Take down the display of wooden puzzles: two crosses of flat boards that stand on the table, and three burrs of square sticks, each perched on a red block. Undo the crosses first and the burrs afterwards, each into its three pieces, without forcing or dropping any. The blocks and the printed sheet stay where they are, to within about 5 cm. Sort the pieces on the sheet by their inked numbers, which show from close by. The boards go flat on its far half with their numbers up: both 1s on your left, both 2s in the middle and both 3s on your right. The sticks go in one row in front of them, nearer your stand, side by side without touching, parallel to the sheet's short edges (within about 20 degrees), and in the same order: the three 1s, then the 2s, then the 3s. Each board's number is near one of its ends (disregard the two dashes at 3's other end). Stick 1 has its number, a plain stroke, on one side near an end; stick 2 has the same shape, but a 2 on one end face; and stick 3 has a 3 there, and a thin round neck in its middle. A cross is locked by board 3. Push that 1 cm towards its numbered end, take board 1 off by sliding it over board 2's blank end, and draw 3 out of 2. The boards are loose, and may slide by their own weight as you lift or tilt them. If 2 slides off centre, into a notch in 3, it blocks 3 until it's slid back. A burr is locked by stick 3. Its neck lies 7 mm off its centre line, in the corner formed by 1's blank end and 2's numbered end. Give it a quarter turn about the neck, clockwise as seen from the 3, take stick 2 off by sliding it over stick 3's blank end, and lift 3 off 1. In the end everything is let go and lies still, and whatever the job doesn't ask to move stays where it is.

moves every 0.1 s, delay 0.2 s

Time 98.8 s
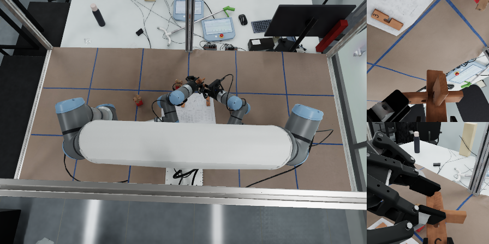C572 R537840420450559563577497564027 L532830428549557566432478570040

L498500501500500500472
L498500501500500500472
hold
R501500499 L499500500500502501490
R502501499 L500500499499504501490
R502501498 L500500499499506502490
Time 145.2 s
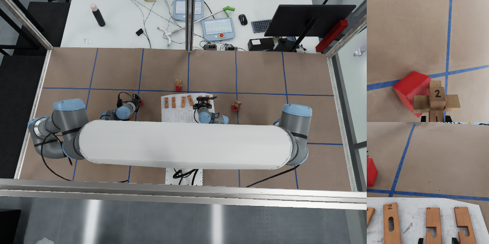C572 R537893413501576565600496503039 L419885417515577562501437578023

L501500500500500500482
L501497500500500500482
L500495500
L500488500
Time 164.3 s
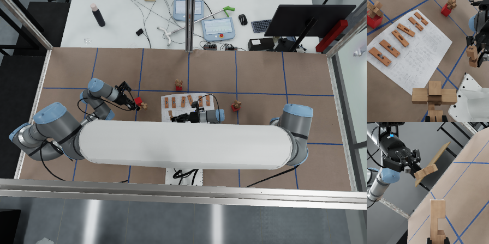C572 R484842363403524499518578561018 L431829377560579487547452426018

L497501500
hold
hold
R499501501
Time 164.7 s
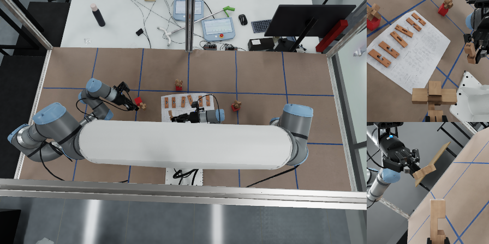C572 R484842363403523499518578561018 L430829377560579487545453424018

R496505503499501497490
R493512507498502494490
R489520511497504490490
R485528515496506486490
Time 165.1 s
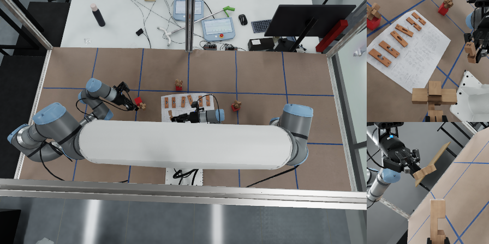C572 R483843363403524499518578560018 L429829377560579487545453424018

R483537519494508482490
R481544521493510478490
R482551523492511475490
R484557524492512472490
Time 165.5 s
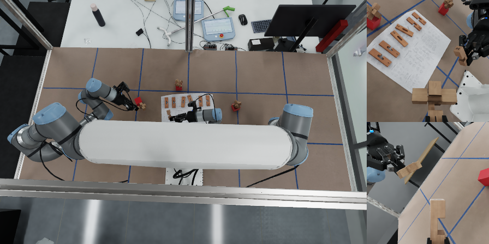C572 R480849366406534502529577557018 L429829377560579487545453424018

R489561524492513470490
R494563524492514468490
R501565523492515466490
R508565522492516465490
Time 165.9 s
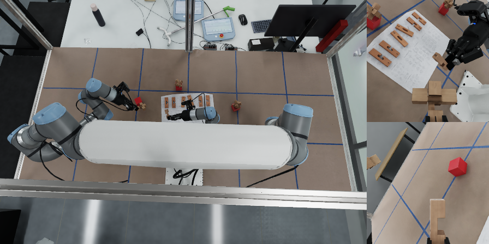C572 R476862372416554507551572547018 L429829377560579487545453424018

R515563520493516464490
R523559518493516464490
R529554516494515464490
R535549513495515465490
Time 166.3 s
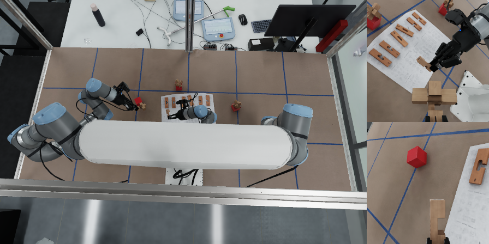C572 R478877378436576511575558534018 L429829377560579487545453424018

R539543510496514466490
R541536508496513468490
R542530506497512470490
R541523504497511473490
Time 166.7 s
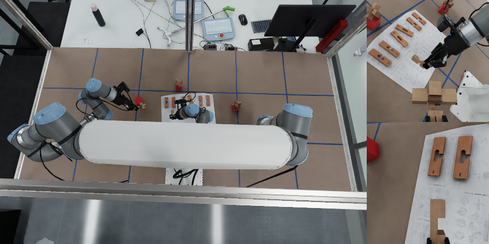C572 R485890381462592513591535520018 L429829377560579487545453424018

R539517502498509476490
R534513501499508479490
R529509500499506483490
R521505500499504488490
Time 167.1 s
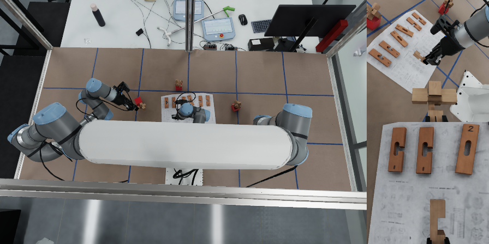C572 R495896382485598512599513511018 L429829377560579487545453424018

R514503499500503492490
R508502499500502495490
R504501499
hold
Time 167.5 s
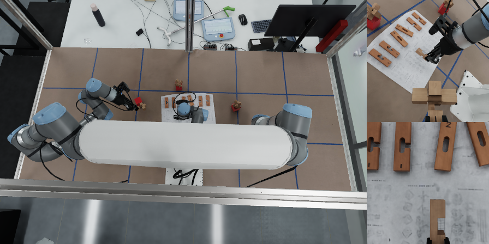C572 R501897382497599511600502507018 L429829377560579487545453424018

hold
hold
hold
hold
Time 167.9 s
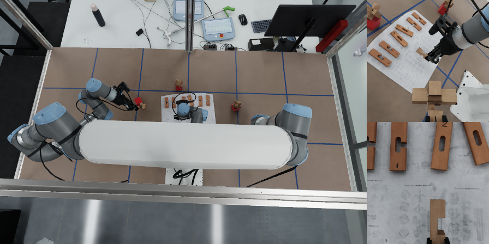C572 R501898382499599512600500506018 L429829377560579487545453424018

hold
R500506500
R500512500
R499517500500501500490
R500521500
R500520500
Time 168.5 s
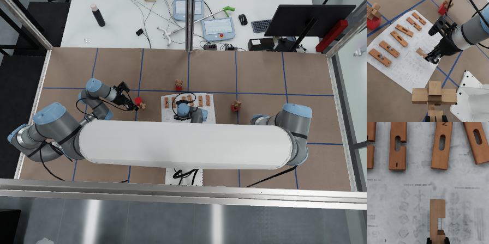C572 R501899381499599512600500506018 L429829377560579487545453424018

R500518500
R500514500
R500510500
R500506500
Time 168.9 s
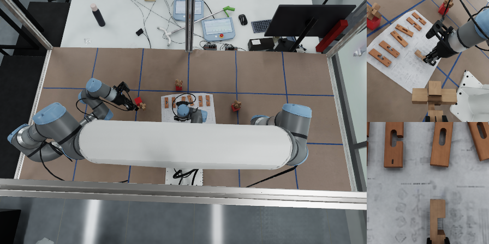C572 R501903381500599512600500505018 L429829377560579487545453424018

R500504501
R500502501500500500514
R500501501500500500511
R500500500500500500511
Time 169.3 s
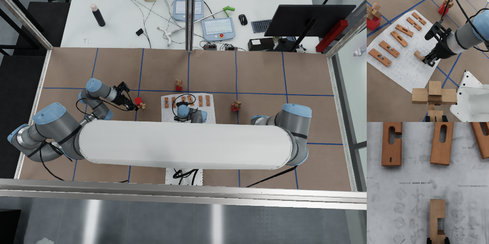C572 R501905381500599512600500505018 L429829377560579487545453424018

R500499500499500500511
R500495500499500500507
R500491500
R500483501
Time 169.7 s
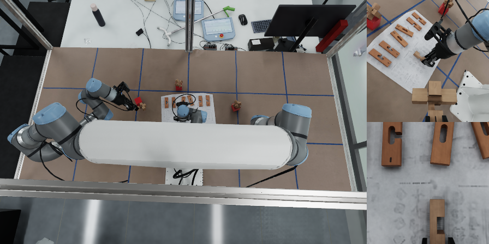C572 R501905381500599511600500505029 L429829377560579487545453424018

R500476502
R500466502
R500459501
R494464502501501503500
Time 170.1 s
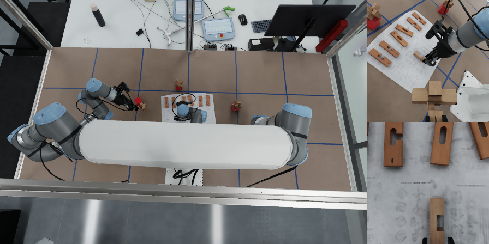C572 R501902381500599511600500505029 L429829377560579487545453424018

R488471502501503506500
R483479503501504508500
R480484503501505510500
R477487504501505511500
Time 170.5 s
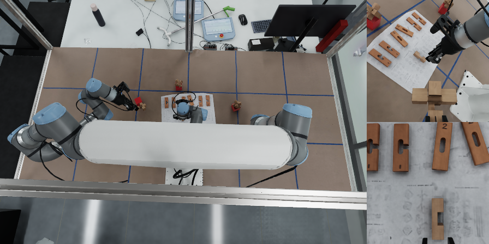C572 R500894381498599511600501504029 L429829377560579487545453424018

R480489503501504510500
R480490503500504510500
R480490503500504510500
R480490503500504511500
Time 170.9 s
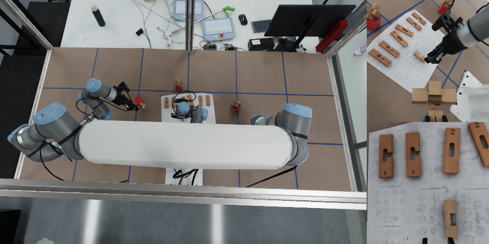C572 R495891382490599513600510500029 L429829377560579487545453424018

R479490503500505511500
R479490503500505511500
R483491503500504509500
R475485503499506514500
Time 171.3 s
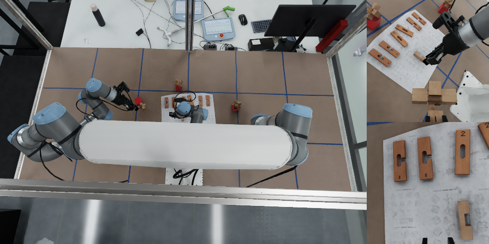C572 R490889383482597514598519497029 L429829377560579487545453424018

R466478503499507519500
R459470503498509524500
R454464502497510527500
R454459501496510529500
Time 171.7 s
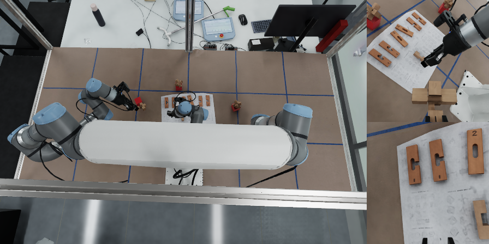C572 R483885383472595515595530492029 L429829377560579487545453424018

R455456500495510530500
R458451498494509531500
R460448497493508531500
R464444495492507532500
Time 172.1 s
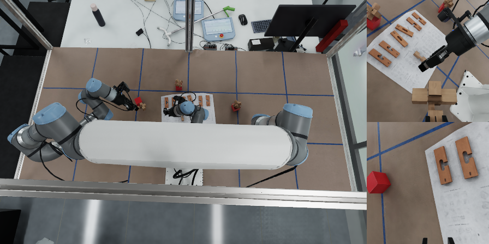C572 R472876384451586516585551484029 L429829377560579487545453424018

R468441494491507532500
R473438493490506532500
R477437491489505532500
R483435489489503532500
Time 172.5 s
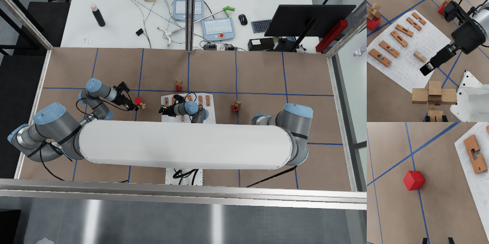C572 R462863383431571516567570476029 L429829377560579487545453424018

R487434488489502531500
R493434486488501531500
R497433485488500531500
R503434484487498530500
